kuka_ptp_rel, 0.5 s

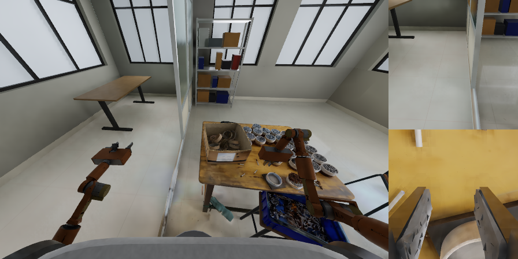R joints 124 -73 -69 -89 18 123 5, 542 -501 61, -1 0 -100, -13 -99 0, 22. L joints 88 103 -90 -116 23 31 -20, 590 445 204, 99 -2 -16, -2 -100 -1, 84. Base. Camera 117 0 719, 77 0 -64, 0 -100 0

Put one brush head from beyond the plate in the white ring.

R: PTP_REL {A1 5.43, A2 -0.32, A3 -4.27, A4 8.50, A5 -1.17, A6 -4.20, A7 -3.30}
R: GRIP(21.8)
SET_base({forward 0.1, left 0.0, turn_left 0.25})
